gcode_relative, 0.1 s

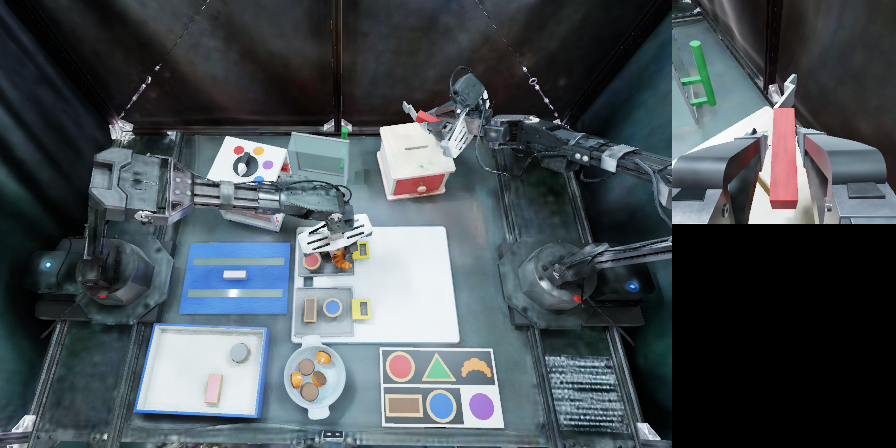R 318 -201 191, 53 70 -48, 83 -55 11, 15. L 53 -6 44, 1 -2 -100, -35 94 -2, 25. Camera -255 -14 878, 42 1 -91, 1 -100 -1

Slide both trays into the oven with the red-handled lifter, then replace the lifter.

T1 G91 G1 X3.2 Y3.3 Z5.2 A-0.8 B-1.2 C-0.3 S0.0
T2 G91 G1 X0.0 Y0.0 Z0.0 A0.0 B0.0 C0.0 S15.9
